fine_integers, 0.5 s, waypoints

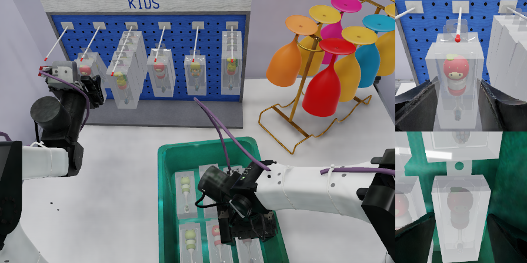R 170 -82 26, 23 -6 -97, 11 -99 9, 62. L 495 311 243, 97 -3 23, -4 -100 0, 48. Camera -122 -4 751, 65 5 -76, 2 -100 -4
16974,-8193,2632,30435,1778,3525,6201,49455,31141,24290,19251,-307,24444,4785

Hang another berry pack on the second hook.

16961,-8232,2701,30327,1808,3540,6176,51156,30992,24442,19174,-343,24548,3492
